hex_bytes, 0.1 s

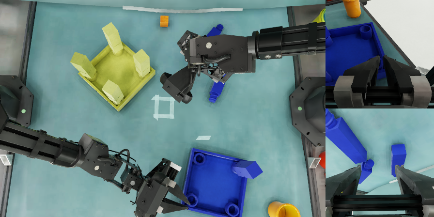R 137 583 266, 29 90 33, -74 -1 68, 55. L 59 604 -111, 81 38 -44, -47 0 -88, 5. Camera 668, 1 98 21, 100 -1 0

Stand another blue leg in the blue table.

7DF8568367F07E07DE292800800800800800800EE5
